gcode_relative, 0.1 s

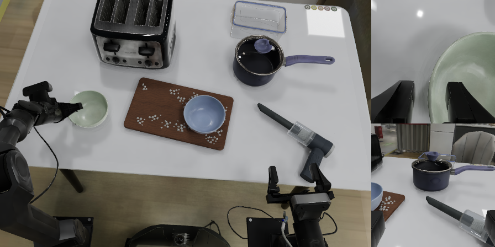R 181 -272 176, 99 10 -13, 10 -99 4, 87. L 374 382 58, 51 -7 -86, 21 -96 20, 25. Camera -4 5 873, 40 0 -92, 4 -100 2

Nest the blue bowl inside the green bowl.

T2 G91 G1 X-0.4 Y0.2 Z0.0 A-0.2 B0.2 C0.1 S25.6
